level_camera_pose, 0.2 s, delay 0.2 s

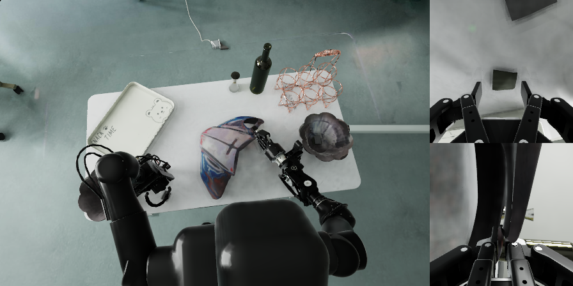R 164 1101 418, -53 20 82, -7 -98 19, 10. L -274 1148 234, -25 93 28, -76 0 -65, 60. Camera 1166, -1 95 31, 100 1 0
R541775355447520582493402519010 L431787309475593528424500435060

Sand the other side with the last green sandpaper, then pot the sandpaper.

R541777354447522582491403521000 L431787309475593529424500435000
